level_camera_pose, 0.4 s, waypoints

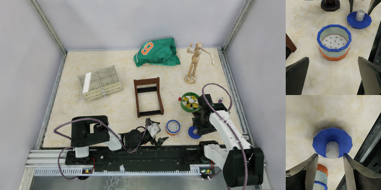R 264 904 299, 16 99 4, 22 0 -98, 44. L 78 882 289, 88 13 46, 47 0 -89, 84. Camera 952, -3 87 50, 100 3 0
R566726325516599504522500402044 L519720322588513546547500411084

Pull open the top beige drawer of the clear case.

R559709322498599515550514415035 L510712329582522553555497416075
